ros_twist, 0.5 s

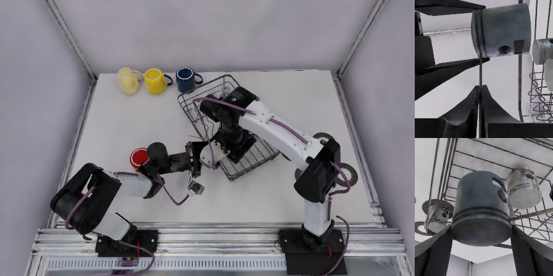R 265 -65 196, 1 -1 -100, 65 76 0, 58. L 260 13 194, 18 -98 -1, 12 3 -99, 2. Camera -156 7 954, 51 3 -86, 0 -100 -3

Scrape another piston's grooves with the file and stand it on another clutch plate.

right_twist: {linear: {x: -0.020, y: -0.015, z: 0.000}, angular: {x: 0.01, y: 0.01, z: -0.66}}
right_gripper: {position: 0.017}
left_twist: {linear: {x: -0.015, y: -0.013, z: 0.000}, angular: {x: 0.01, y: -0.01, z: -0.06}}
left_gripper: {position: 0.000}
